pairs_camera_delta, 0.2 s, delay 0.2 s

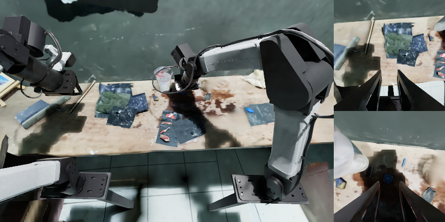R 79 -109 701, -5 13 99, 98 -16 7, 42. L -308 -65 510, 5 20 98, 100 0 -5, 34. Camera 559, -3 -58 -81

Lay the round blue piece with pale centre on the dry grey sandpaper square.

R: position x=-3 y=+0 z=+6 rotation rx=+0.0 ry=-0.1 rz=+0.1 grip=+1 | L: position x=+0 y=+0 z=+0 rotation rx=-0.1 ry=+0.0 rz=+0.1 grip=+1
